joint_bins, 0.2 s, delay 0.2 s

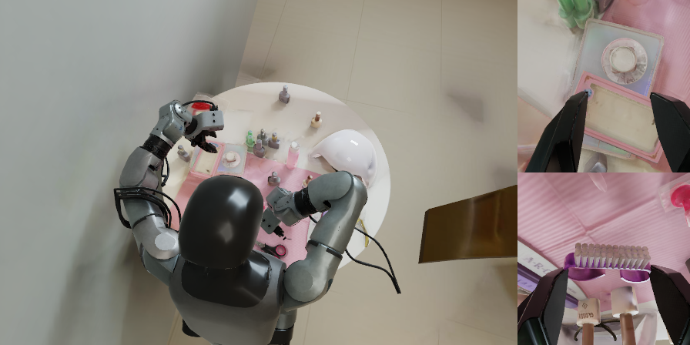R joints -116 -40 118 -36 10 54 48, 245 -96 43, 28 -20 -94, 59 81 0, 57. L joints -85 57 -55 30 -20 35 -77, 365 156 113, 14 -47 -87, -95 -30 0, 46. Camera -82 -69 897, 44 9 -90, 21 -98 0

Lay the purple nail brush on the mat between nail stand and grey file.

133 131 130 129 128 132 124 50 128 128 128 128 128 128 128 144
